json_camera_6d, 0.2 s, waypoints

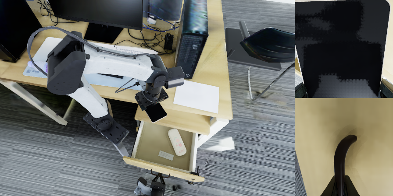R 61 399 812, 20 -44 87, 12 -87 -47, 9. L 14 24 699, -6 44 90, 87 -42 26, 75. Camera 683, 0 -49 -87
{"right": {"position": [0.061, 0.399, 0.812], "rotation": [-0.972, -0.200, 0.123, 0.120, -0.874, -0.471], "gripper": 0.009}, "left": {"position": [0.014, 0.024, 0.699], "rotation": [-0.488, -0.797, 0.356, 0.871, -0.419, 0.257], "gripper": 0.075}}

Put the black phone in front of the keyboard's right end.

{"right": {"position": [0.072, 0.347, 0.840], "rotation": [-0.973, -0.187, 0.134, 0.102, -0.872, -0.479], "gripper": 0.000}, "left": {"position": [-0.015, -0.034, 0.721], "rotation": [-0.664, -0.690, 0.290, 0.745, -0.573, 0.342], "gripper": 0.035}}
